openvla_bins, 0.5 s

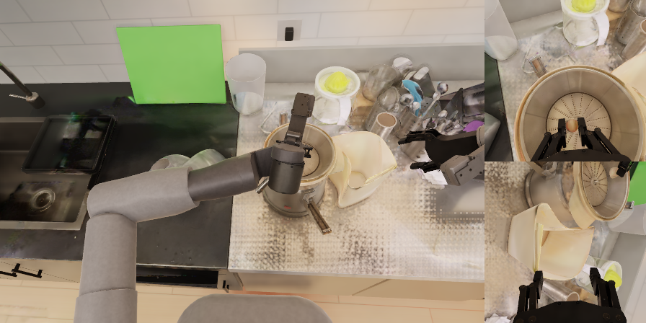R 394 -19 681, -53 14 84, -51 -84 -18, 61. L 140 -44 760, 26 -23 94, 95 23 -21, 16. Camera 911, -7 -51 -86

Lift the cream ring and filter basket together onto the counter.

99 125 144 142 114 75 217 75 117 120 130 137 143 0
